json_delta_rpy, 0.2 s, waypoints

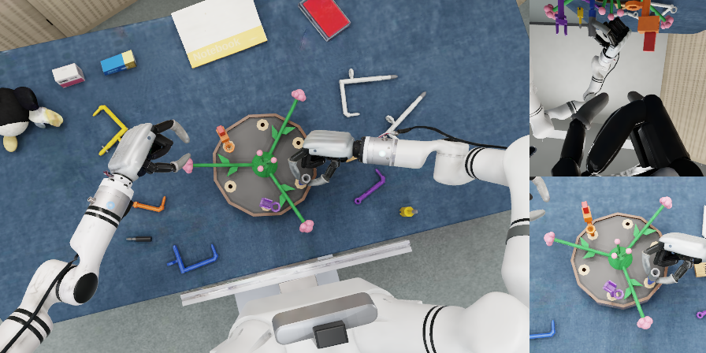R 283 -66 119, -70 67 -24, 69 72 1, 18, tips -20 103 113, -37 120 137, -30 83 79, -44 83 63, -60 81 54. L 388 157 252, -13 -97 -21, 99 -12 -6, 23, tips 17 98 119, 42 120 139, 32 81 77, 43 81 61, 56 86 48. Camera 225 42 1008, 10 -2 -99, -24 -97 0

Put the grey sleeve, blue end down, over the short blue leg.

{"right": {"position": {"x": -1.7, "y": 1.0, "z": -1.7}, "rotation": {"roll": -0.2, "pitch": -0.6, "yaw": 5.4}, "grip": 0.00, "thumb": {"thumb_x": 0.0, "thumb_y": -0.1, "thumb_z": 0.1}, "index": {"index_x": 0.0, "index_y": -0.2, "index_z": -0.1}}, "left": {"grip": 0.27, "thumb": {"thumb_x": -0.2, "thumb_y": 0.3, "thumb_z": -0.6}, "index": {"index_x": 0.0, "index_y": -0.8, "index_z": -0.3}}}
